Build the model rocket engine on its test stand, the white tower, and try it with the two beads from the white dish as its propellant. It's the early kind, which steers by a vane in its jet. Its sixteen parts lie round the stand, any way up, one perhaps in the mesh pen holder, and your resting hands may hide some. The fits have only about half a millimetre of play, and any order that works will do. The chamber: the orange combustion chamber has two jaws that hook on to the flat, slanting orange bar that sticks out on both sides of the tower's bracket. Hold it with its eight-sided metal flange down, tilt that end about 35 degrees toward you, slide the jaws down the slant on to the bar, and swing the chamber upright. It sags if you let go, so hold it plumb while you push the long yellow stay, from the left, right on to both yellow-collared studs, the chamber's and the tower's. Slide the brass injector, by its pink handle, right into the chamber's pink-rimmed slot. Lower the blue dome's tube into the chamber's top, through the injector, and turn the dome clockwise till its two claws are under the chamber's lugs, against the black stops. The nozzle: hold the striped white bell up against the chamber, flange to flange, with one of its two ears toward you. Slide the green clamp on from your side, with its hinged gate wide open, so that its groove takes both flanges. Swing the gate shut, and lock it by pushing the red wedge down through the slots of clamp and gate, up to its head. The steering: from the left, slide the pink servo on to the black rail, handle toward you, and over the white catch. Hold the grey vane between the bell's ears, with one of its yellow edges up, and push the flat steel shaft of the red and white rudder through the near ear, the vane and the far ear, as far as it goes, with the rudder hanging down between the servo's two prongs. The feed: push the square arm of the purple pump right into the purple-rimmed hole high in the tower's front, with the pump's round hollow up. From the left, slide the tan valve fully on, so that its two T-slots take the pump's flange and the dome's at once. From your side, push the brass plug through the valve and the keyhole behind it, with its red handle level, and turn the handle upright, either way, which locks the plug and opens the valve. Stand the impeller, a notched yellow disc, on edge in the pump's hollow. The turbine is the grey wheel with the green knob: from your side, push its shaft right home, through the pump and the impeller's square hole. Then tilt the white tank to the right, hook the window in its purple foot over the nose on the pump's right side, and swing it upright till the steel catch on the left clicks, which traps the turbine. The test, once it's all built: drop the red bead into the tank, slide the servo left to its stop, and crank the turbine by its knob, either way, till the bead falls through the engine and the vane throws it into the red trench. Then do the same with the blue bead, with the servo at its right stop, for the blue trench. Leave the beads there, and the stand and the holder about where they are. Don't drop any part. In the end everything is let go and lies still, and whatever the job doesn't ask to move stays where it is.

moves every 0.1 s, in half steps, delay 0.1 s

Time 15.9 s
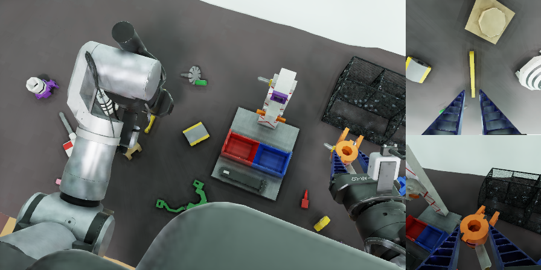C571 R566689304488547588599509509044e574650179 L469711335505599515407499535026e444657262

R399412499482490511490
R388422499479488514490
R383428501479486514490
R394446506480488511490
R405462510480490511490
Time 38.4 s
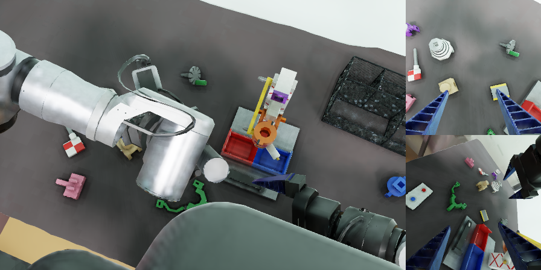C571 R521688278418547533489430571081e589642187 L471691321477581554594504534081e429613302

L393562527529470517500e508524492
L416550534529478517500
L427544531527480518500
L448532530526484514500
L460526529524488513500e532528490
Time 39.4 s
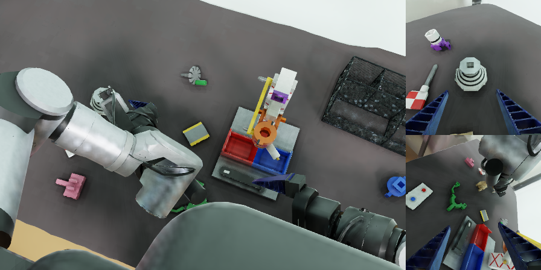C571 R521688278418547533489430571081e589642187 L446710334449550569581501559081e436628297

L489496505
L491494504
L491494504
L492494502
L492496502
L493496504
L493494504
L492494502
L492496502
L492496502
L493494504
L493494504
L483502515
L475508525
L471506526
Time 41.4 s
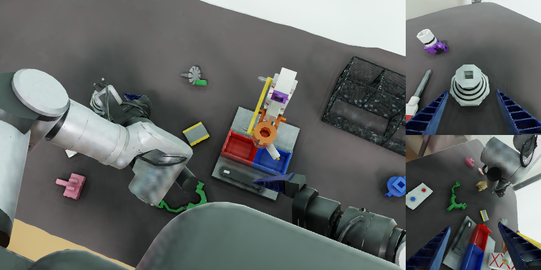C571 R521688278418547533489430571081e589642187 L442714340449550569580500559081e435628296

L482500511e482506494
L482502511
L485500512
L488496509500498500472
L489494505500498500472
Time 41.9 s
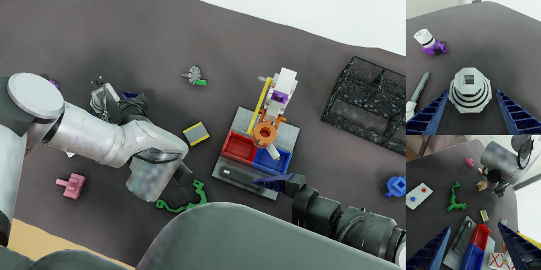C571 R521688278418547533489430571081e589642187 L440716342449550569581500559075e433629295

L492494502502500501484
L495496503502500501490
L492496502500498502490
L492496502500498502490
L492494502
L492494502
L492496502
L492496502
L492494502
L492494502
L492496502
L492496502
L492494502
L492480502
L492466502
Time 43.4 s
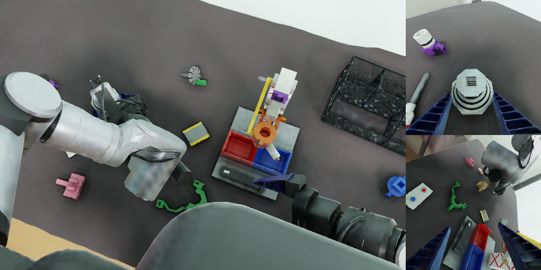C571 R521688278418547533489430571081e589642187 L440715342449551569581500559064e432628296

L493452506501500504490
L495446505501502504490
L501462510497520513490
L507482513491538523490
L517494502489548530490
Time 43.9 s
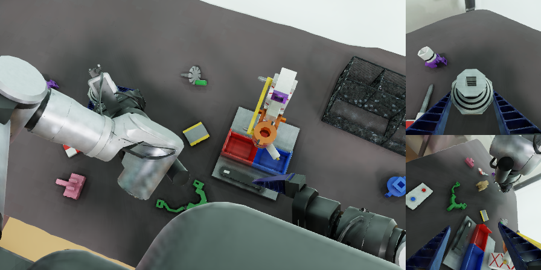C571 R521688278418547533489430571081e589642187 L441706343456549575588510546064e428622298

L528494495488554532490e479498497
L541496481487556530490e473502492
L542498469486552526490
L552496462486554526490
L558492460488556526490e484492500
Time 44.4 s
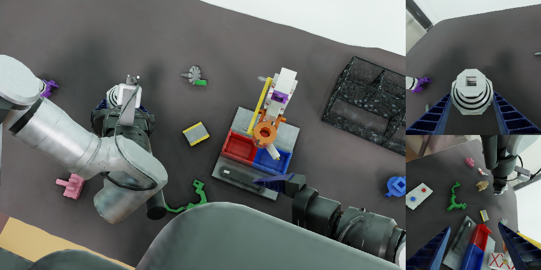C571 R521688278418547533489430571081e589642187 L453706338482551584594535498064e426621299

L566492450489558521490e476498494
L565494440490558519490
L572490434494560516490
L577486431495560514490e487494499
L582486424499562511490e473504490
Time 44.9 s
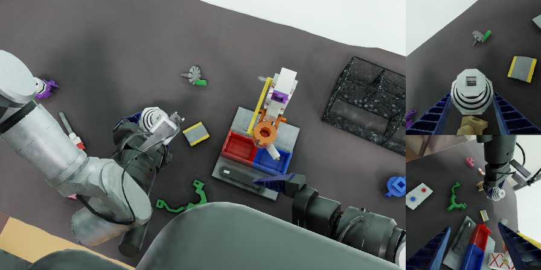C571 R521688278418547533489430571081e589642187 L476704320524559577564550442064e424619299

L577484423501560504490
L576482419506560499490
L576478419511560495490e466514482
L571478414514556490490
L572472418518552483490
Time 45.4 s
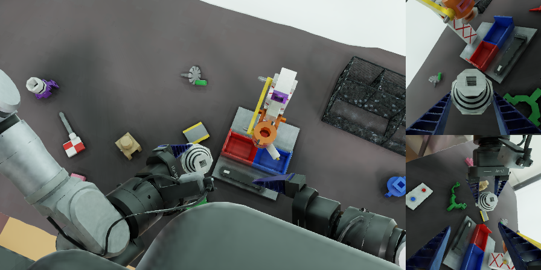C571 R521688278418547533489430571081e589642187 L497700299562554557527553420064e418622296

L557476426522546480490e474532470
L547476434523538476490e478536469
L528480456521526478490
L521482468519518479490
L509486479516512483490e480524472
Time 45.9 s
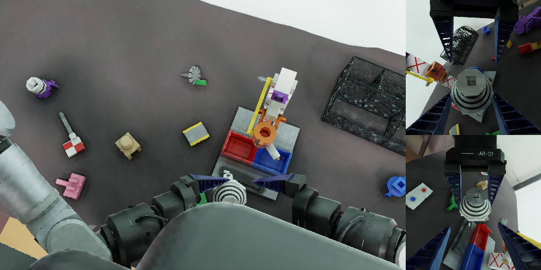C571 R521688278418547533489430571081e589642187 L512692281589528535510565424064e414629290

L503490487515510486490e472520470
L497494503508502492490
L495500512
L496498509
L496498509
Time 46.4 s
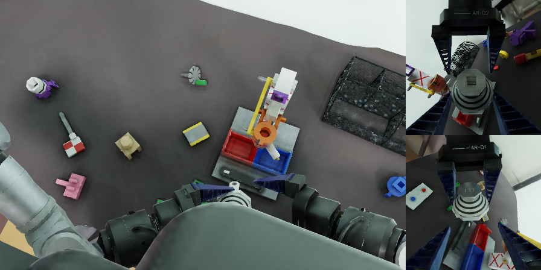C571 R521688278418547533489430571081e589642187 L513690277593518531510569428064e411632286

L496498509
L496498509
L496498509
L498498507
L499500504
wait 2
R485510506
R472518511
R466516513
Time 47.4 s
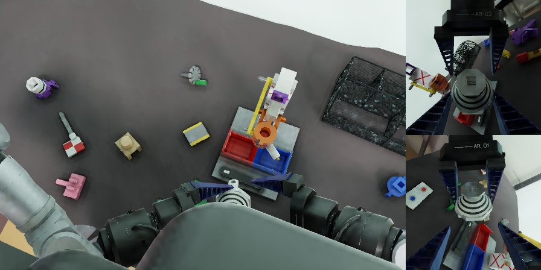C571 R519690279418547533488430571081e588643188 L513690278593518532511569429064e411632286

R478510510
R481508507
R483508506
R483506506
R485506508
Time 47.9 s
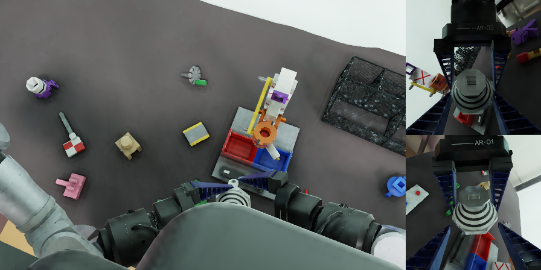C571 R514693281418547533488430571081e585646191 L513690278593518532511569429064e411632286

R487504505
R489504505
R487504505
R489504505
R493502504500502500471
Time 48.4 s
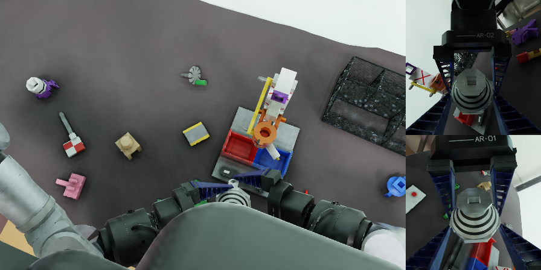C571 R512694282418547533488430571081e584647192 L513690278593518532511569429064e411632286

R497500503500502500471
R494496500500500502484
R496498499500498502490
R496498499500500500490
R496498499500500500490
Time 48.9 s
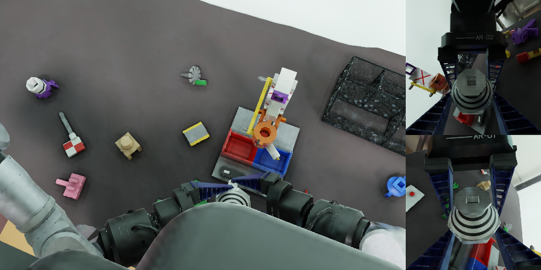C571 R512695282419547534489430571063e584647192 L513690278593518532511569429064e411632286

R495498497
R495498497
R495498497
R495498497
R495498497
R495498497
R496498499
R496498499
R496498499
R519486493500504508490 L500500500500500500514
R542474485500508515490 L500500500500500500512
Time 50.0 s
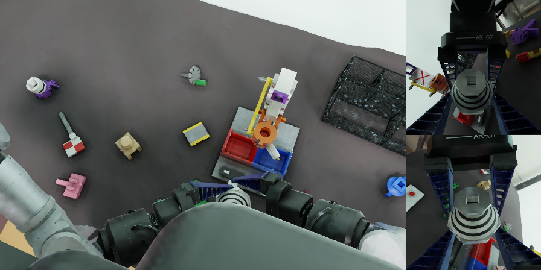C571 R512694282418546534490430571063e584647191 L513690278593518532511569429066e411632285

R583478493494516518490 L498500500500500500507
R603482501489520523490 L498500499e469504477
R620504519476524527490 L486498495e455502468
R624522534464524530490 L471498493
R602544561454522524490 L459492484
